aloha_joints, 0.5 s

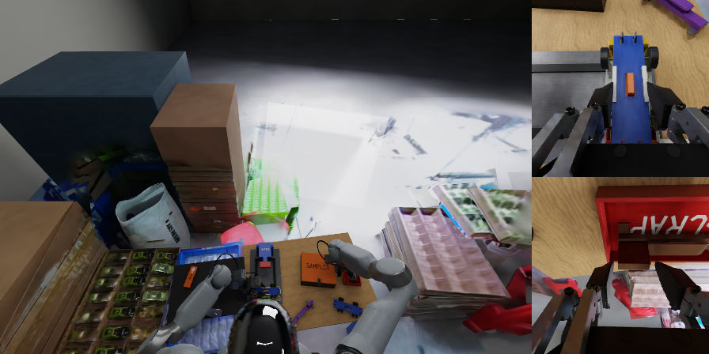R joints -155 -46 79 71 7 -39 -58, 482 -493 117, -4 -50 -87, 100 -9 1, 48. L joints 44 -56 9 -95 2 20 61, 393 9 125, 2 -70 -72, -100 -3 0, 40. Camera -68 -8 1436, 71 1 -71, 1 -100 0
[0.768, -0.981, 0.150, -1.651, 0.039, 0.356, 1.070, 0.40, -2.711, -0.803, 1.372, 1.237, 0.127, -0.686, -1.008, 0.49]

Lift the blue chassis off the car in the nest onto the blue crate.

[0.867, -0.909, 0.008, -1.845, -0.061, 0.486, 1.009, 0.30, -2.488, -0.800, 1.223, 1.409, 0.317, -0.725, -0.975, 0.58]
